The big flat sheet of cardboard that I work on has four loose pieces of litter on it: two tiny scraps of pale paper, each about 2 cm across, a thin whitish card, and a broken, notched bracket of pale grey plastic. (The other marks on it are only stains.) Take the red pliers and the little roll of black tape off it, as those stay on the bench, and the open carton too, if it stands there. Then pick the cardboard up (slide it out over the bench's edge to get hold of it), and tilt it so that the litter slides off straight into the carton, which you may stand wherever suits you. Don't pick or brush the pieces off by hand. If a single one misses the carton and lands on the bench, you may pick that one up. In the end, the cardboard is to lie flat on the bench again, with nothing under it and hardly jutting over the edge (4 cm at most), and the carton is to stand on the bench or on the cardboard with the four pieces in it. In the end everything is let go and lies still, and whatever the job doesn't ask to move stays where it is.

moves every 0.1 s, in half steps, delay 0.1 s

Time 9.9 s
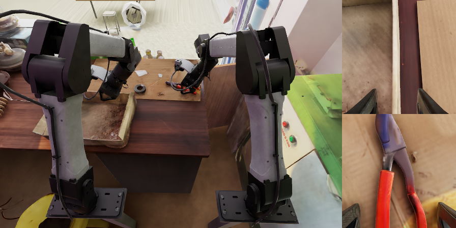C552 R514632394458589519544502590054 L429623371436576503507502600014

R501500497500500500460 L500498500502498499486
R499500498500500500460 L499500498
R499500498500500500460
R499500498500500500460
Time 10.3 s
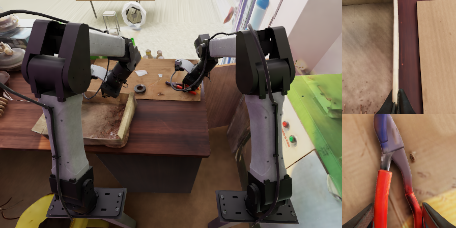C552 R514632394459589519544502590045 L429623371436577503506501600003

R500472500505500502490 L499472498
R499444503512500503490 L499444498
R498400505522500506490 L496402506501504502497
R496356510532500508490 L493370518507506501497
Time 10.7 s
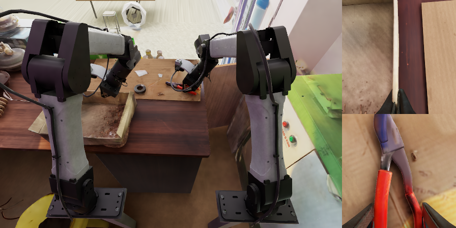C552 R514632392459589519544502590045 L429618370436577499505506600003

R493358520532500508490 L493392518512506502497
R490364496530500509490 L479420528513518501497
R487390464523500508490 L466446532508530503497
R487406449518498506490 L458456533502536506497
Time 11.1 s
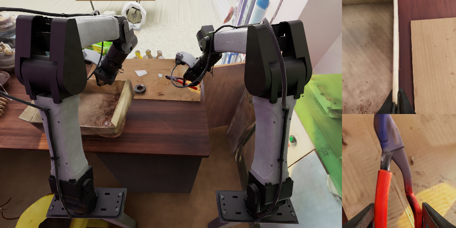C552 R514621388458587524544497590045 L428607376438578507509499600003

R486422445515500505490 L453464522494540507497
R487436445515500505490 L455474517490542508497
R489450437510502504490 L458482518490544508497
R491450463510502504490 L470482506490534508497
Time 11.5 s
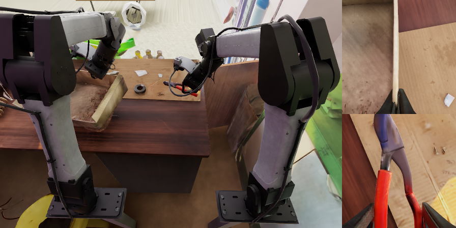C552 R512620373458588521543499590045 L420606382441578519527498596003

R492450464510502504490 L473482507490536508497
R491452458511502506490 L471480514494536507497
R488456440510502504490 L465480519497540508497
R487452464513502505490 L473480507495532509497
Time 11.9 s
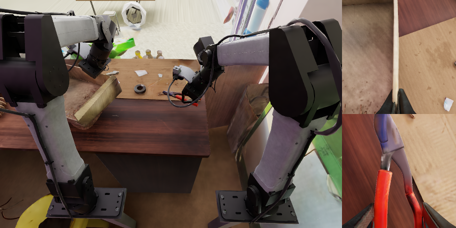C552 R512621363459590518543502590045 L416607386444578527540498592003

R488454466511502506490 L474480506492532508497
R490460461511502506490 L473480514497536508497
R489468442509502505490 L466478523499538507497
R486460467511502506490 L473478507497530508497
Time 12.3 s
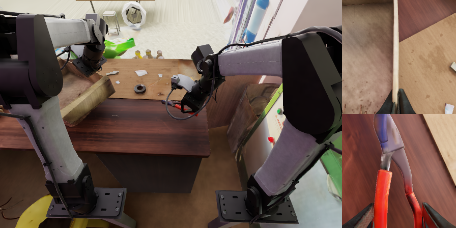C552 R511623352461591515543504590045 L411608390448579534553499585003

R487480479511502506490 L473478514497536508497
R489502483511504506490 L471480523499542507497
R492508482509502505490 L473478522500540506497
R492518497509502505490 L467480525499544507497
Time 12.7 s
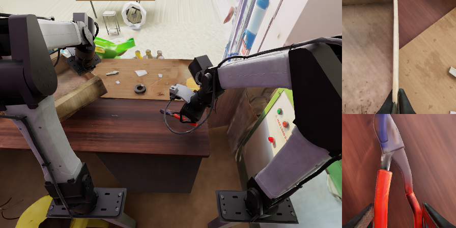C552 R510628344461591513543506590045 L406608394454579541565499576003

R490524517514502507490 L465486530499550507497
R491514521511502506490 L476484525500542506497
R496506510505502502490 L472490531498546505497
R494488516506500504490 L470494541498552505497
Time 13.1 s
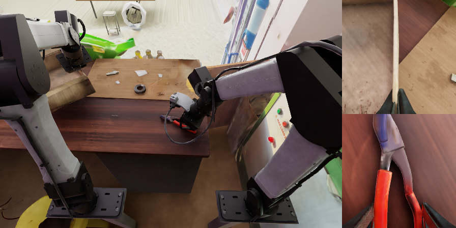C552 R510633345460590516544503590045 L399608397464579549579499561003

R495488513506500504490 L465494560502560506497
R495488513506500504490 L456490566505562507497
R495488513505500502490 L458484570507564506497
R495488513 L461480573507566506497
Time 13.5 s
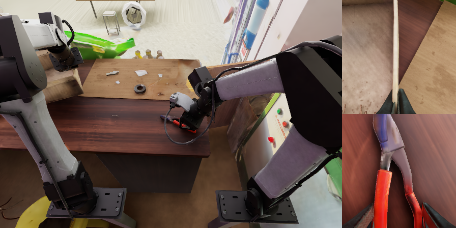C552 R510633345459590517544503590045 L391611404476580554590498543003

R496490510 L461480573509568505497
R497488512 L461482573511568506497
R496490510 L469500565511562506497
R496490510 L479510554513552505497
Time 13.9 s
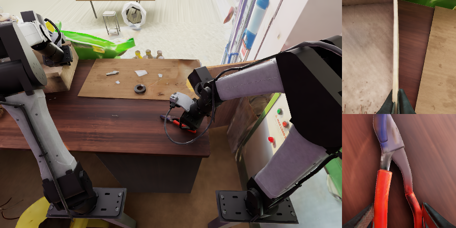C552 R510633345459590517544503590045 L381613412492581558598497517003

R496490510 L491516545511544506497
R496490510 L501500534510532504497
R496490510 L505494528513522505497
R496490510 L504488524513514505497
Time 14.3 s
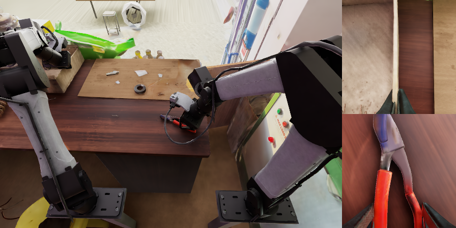C552 R510633345459590517544503590045 L380620415501581558600497503003

R497492508 L502494521512512503497
R500496504 L505506513508510503497
L505512511507508501497
L506516508504508500497
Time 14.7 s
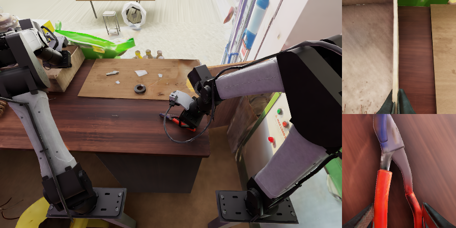C552 R509632346459589518544502590045 L380619418501579561600499501003

L507520506504506500497
L507522506504506500497
L506518504504506500497
L506510504503506501497
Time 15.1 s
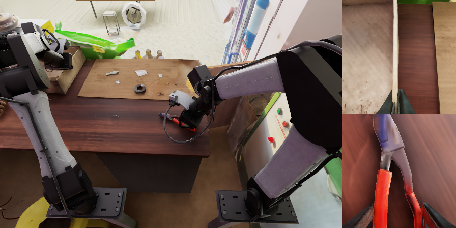C552 R509632346459589518544502590045 L379622418501578562600499501003

L507508501502506499497
L507506501502506499497
L507506501502506499497
L507506501502506499497
L507506501502506499497
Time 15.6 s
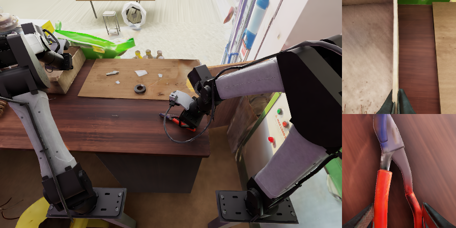C552 R509632346459589518544502590045 L379622418501578562600499500003

L507506501
L507504501
L507504501
L504504500
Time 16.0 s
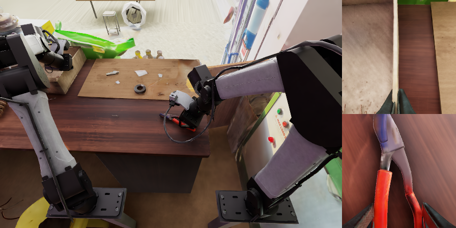C552 R509632346459589518544502590045 L380622418502578563600499498003

hold
hold
hold
hold
R498498501501500502539 L499502498498500501532
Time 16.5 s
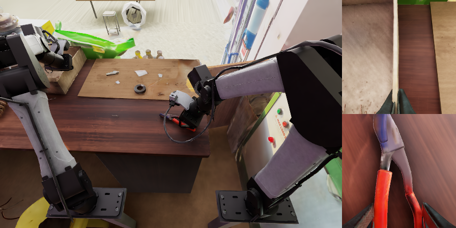C552 R509632346459589518544502590045 L380622418502578563600498498003

R498498501501500502539 L499502498498500501532
R499500498500500500532 L500502500500498500520
R501504493
R501504493
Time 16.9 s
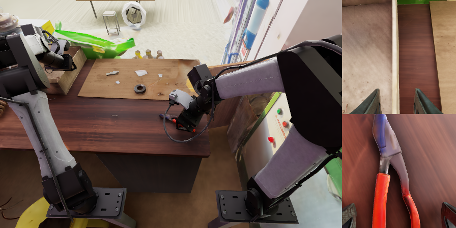C552 R509631347458589519544501590082 L380623418502578563600499497034

R504504494
R504504494
R500476500508500503500 L499474487
R497446503516500508500 L499450477
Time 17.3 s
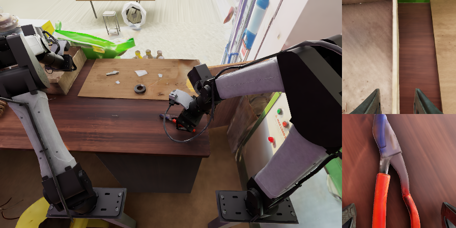C552 R509631347458589520544501590082 L380624418502578562600499498034

R501412517522504517500 L498408460
R506398526521506524500 L495358452506500504500
R507436517512504519500 L489360470513500505500
R514464522498508520500 L505374472514502507500
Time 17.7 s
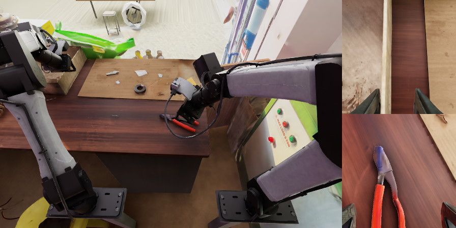C552 R509616351450580532546493588082 L381615411503581559600496499034

R517482530486510523500 L531404465509506505500
R520484537483512527500 L546422459503506503500
R517496534477512527500 L562436463504508505511
R515506526473510529500 L579450471502510506511
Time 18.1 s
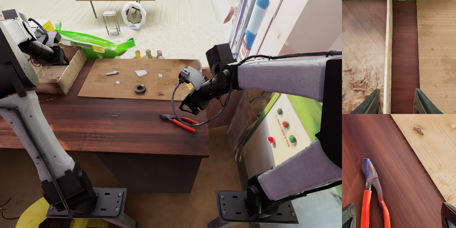C552 R513612357444576533552502585082 L385607404503581559600497499039

R515508526473510529500 L590466473500510504505
R507506517479508522500 L563468484502506506500
R507506517479508522500 L558468482504504505507
R511504521476510525500 L562468478504502505507
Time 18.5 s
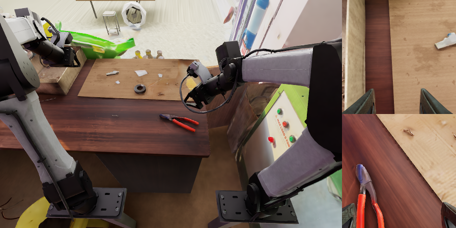C552 R515612361437572530555515582082 L397607401506582556600498494047

R520506531472512527500 L579470471502504504500
R510508519476508521500 L560466483
R509506520479508522500 L558466484503502503507
R511506521478508525500 L561472479502502504507
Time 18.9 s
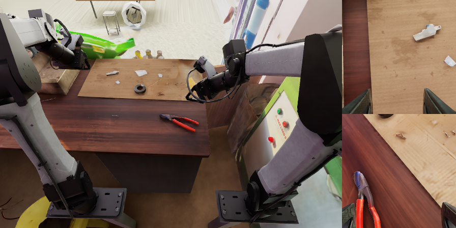C552 R518612365432568527558527577082 L408607397507584554600498491054

R521508530473512529500 L577476472
R513510521479510522500 L558470482503502503500
R510506519477508523500 L555470481503502503507
R512504523476510525500 L560476477502502504507
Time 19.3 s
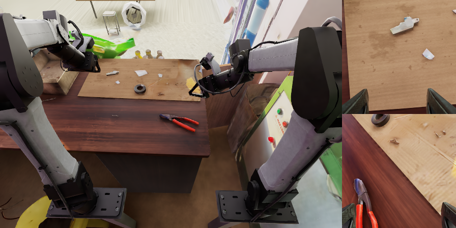C552 R521612369426563525558540571082 L418607393507585552599498488060

R520506533475512528500 L578480469
R515510520479510522500 L557474480
R512508519478508525500 L553474482503500503507
R514506522476510525500 L558476478501500502507
